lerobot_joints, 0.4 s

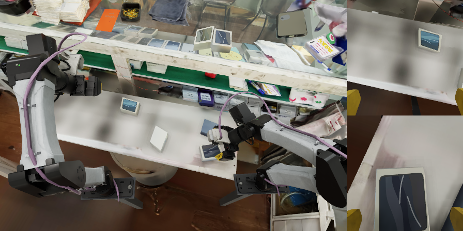R joints 26 69 30 -36 -35 -64, 146 -134 74, -5 61 -79, 100 9 0, 84. L joints 12 77 97 -83 6 12, 277 351 320, 46 -1 -89, -3 -100 0, 94. Camera -141 41 849, 50 0 -87, -3 -100 -1
{"right_j1.pos": 26.2, "right_j2.pos": 68.5, "right_j3.pos": 30.0, "right_j4.pos": -36.0, "right_j5.pos": -34.6, "right_j6.pos": -64.0, "right_grip.pos": 89, "left_j1.pos": 11.9, "left_j2.pos": 77.0, "left_j3.pos": 96.6, "left_j4.pos": -82.5, "left_j5.pos": 5.9, "left_j6.pos": 12.3, "left_grip.pos": 100}

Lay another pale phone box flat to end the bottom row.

{"right_j1.pos": 26.7, "right_j2.pos": 68.4, "right_j3.pos": 30.1, "right_j4.pos": -36.6, "right_j5.pos": -36.0, "right_j6.pos": -64.2, "right_grip.pos": 89, "left_j1.pos": 11.9, "left_j2.pos": 77.0, "left_j3.pos": 96.6, "left_j4.pos": -82.5, "left_j5.pos": 5.9, "left_j6.pos": 12.3, "left_grip.pos": 100}
